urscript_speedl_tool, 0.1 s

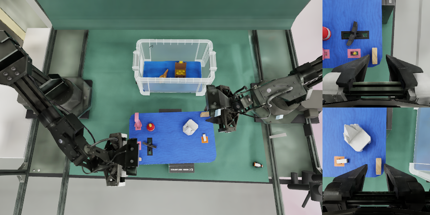R 156 696 191, -50 87 -2, -4 0 100, 33. L -101 687 32, 51 86 -1, 3 -2 -100, 31. Camera 873, -1 95 30, 100 1 0

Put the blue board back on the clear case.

speedl(in_tool([0.001, 0.000, 0.030, 0.00, 0.00, 0.00]), a=5) # right
rq_move(145) # right
speedl(in_tool([0.003, 0.002, 0.029, 0.00, 0.00, 0.00]), a=5) # left
rq_move(145) # left
